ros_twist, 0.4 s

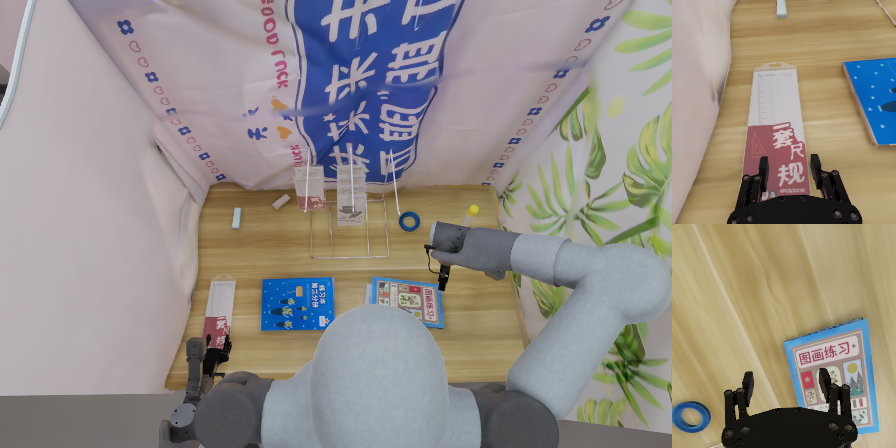R 359 -236 119, -5 -20 -98, -97 26 0, 71. L 151 408 42, 81 3 -58, 4 -100 0, 46. Camera 35 54 1211, 39 2 -92, 5 -100 -1

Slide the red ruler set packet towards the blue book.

right_twist: {linear: {x: 0.000, y: 0.000, z: 0.000}, angular: {x: 0.00, y: 0.00, z: 0.00}}
right_gripper: {position: 0.071}
left_twist: {linear: {x: -0.094, y: 0.022, z: -0.059}, angular: {x: -0.01, y: -0.01, z: -0.03}}
left_gripper: {position: 0.046}
